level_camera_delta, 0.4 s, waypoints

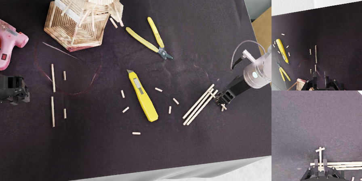R 470 684 311, 0 100 0, -67 0 -74, 12. L -23 621 226, 56 82 8, -81 57 -12, 18. Camera 709, 30 87 38, 95 -32 0

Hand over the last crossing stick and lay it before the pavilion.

R502513499500500499501 L499499500500500500501
